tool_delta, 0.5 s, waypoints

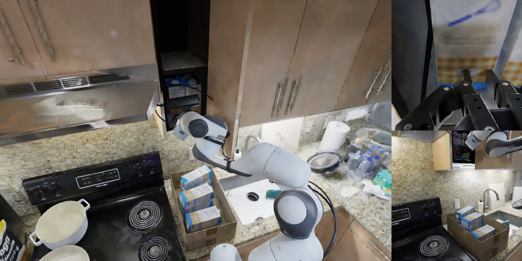R -77 555 937, -26 36 89, 96 -1 29, 26. Camera 1198, 0 57 82, 100 1 0

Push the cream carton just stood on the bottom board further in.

R520493519503503500501
